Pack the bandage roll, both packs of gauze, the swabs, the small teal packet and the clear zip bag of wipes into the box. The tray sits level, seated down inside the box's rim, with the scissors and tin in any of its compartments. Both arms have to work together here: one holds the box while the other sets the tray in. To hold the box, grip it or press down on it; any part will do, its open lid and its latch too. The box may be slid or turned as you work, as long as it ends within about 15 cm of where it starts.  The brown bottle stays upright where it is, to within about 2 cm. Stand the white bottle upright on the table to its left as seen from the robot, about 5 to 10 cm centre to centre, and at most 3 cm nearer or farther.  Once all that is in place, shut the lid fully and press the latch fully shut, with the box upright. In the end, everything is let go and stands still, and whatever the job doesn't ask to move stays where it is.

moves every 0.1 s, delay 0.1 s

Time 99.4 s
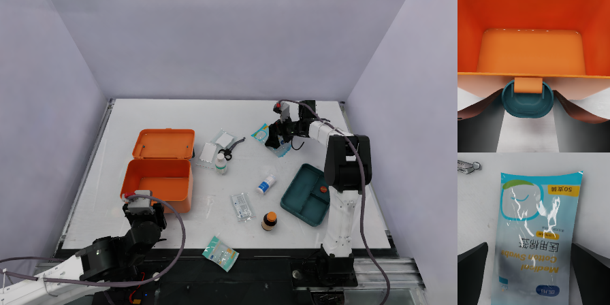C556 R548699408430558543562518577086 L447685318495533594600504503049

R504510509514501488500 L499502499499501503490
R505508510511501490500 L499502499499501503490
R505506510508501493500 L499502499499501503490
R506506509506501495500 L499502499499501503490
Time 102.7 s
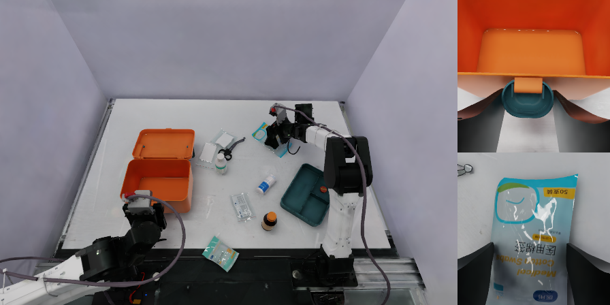C556 R547700409435557550562503578072 L447685318495533594600504503049

R500476500499500501500 L499502499499501503490
R499477501 L499502499499501503490
R499477502 L499502499499501503490
R498477503 L499502499499501503490
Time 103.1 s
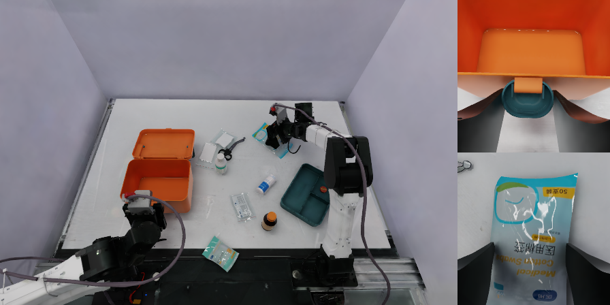C556 R547700409437560549563504577071 L447685318495533594600504503049

R498477503503499502500 L499502499499501503490
R498477504503499502500 L499502499499501503490
R498477504503499502500 L499502499499501503490
R498478504503499502500 L499502499499501503490
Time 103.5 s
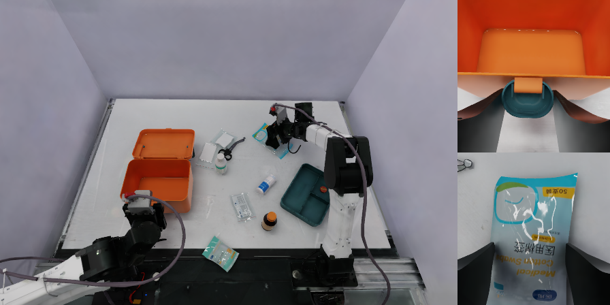C556 R547699408437560548563505577070 L447685318495533594600504503049

R498479506504499502500 L499502499499501503490
R498482506505499502500 L499502499499501503490
R497486506504499502500 L499502499499501503490
R497491505503499502500 L499502499499501503490
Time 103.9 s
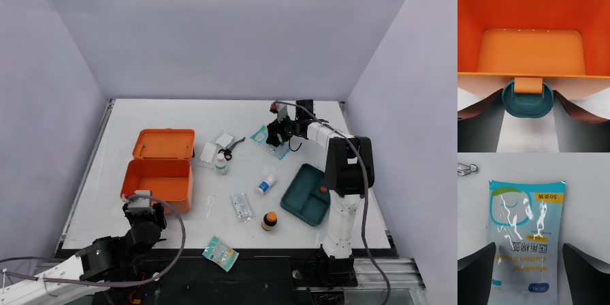C556 R547696409437560549563504577069 L447685318495533594600504503049

R497496504502499502500 L499502499499501503490
R500500500500500500500 L499502499499501503490
R500500500 L499502499499501503490
L499502499499501503490
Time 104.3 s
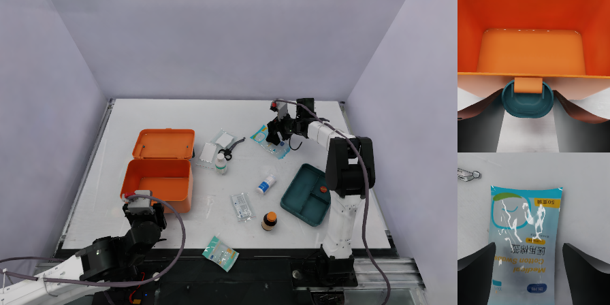C556 R547694409436559549563503578069 L447685318495533594600504503049

L499502499499501503490
L499502499499501503490
L499502499499501503490
L499502499499501503490
L499502499499501503490
L499502499499501503490
R501502499 L499502499499501503490
R497503493504502495517 L499502499499501503490
R493504488508503491518 L499502499499501503490
R493505487508503491513 L499502499499501503490
